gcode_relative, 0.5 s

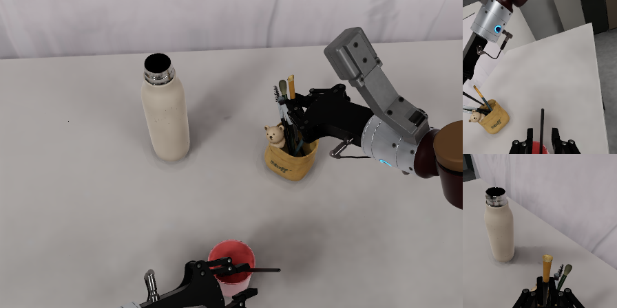R 614 -68 193, 71 55 -44, 65 -75 11, 6. L 384 24 144, 40 -85 -34, -86 -22 -47, 24. Camera 168 60 782, 53 -5 -85, -9 -100 0

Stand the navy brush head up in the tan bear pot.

T1 G91 G1 X-1.1 Y-8.0 Z-46.7 A0.1 B-0.1 C0.0 S0.0
T2 G91 G1 X10.2 Y-26.5 Z-9.3 A0.0 B0.0 C0.0 S25.5
